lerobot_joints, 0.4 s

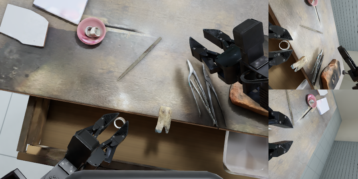R joints -4 -49 13 -133 -54 55 -5, 451 -131 119, 62 48 -61, 61 -79 0, 36. L joints 51 33 -20 -155 2 39 4, 224 54 64, 65 -46 -60, -57 -82 1, 28. Camera 157 8 821, 20 2 -98, 10 -100 0
{"right_j1.pos": -4.5, "right_j2.pos": -48.9, "right_j3.pos": 13.1, "right_j4.pos": -133.4, "right_j5.pos": -53.8, "right_j6.pos": 55.1, "right_j7.pos": -4.9, "right_grip.pos": 35, "left_j1.pos": 50.6, "left_j2.pos": 33.1, "left_j3.pos": -20.3, "left_j4.pos": -154.9, "left_j5.pos": 2.4, "left_j6.pos": 38.6, "left_j7.pos": 4.0, "left_grip.pos": 27}

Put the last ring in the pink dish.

{"right_j1.pos": -4.5, "right_j2.pos": -48.9, "right_j3.pos": 13.1, "right_j4.pos": -133.4, "right_j5.pos": -53.8, "right_j6.pos": 55.1, "right_j7.pos": -4.9, "right_grip.pos": 36, "left_j1.pos": 39.1, "left_j2.pos": 29.7, "left_j3.pos": -12.2, "left_j4.pos": -154.8, "left_j5.pos": 9.2, "left_j6.pos": 47.9, "left_j7.pos": -2.9, "left_grip.pos": 0}
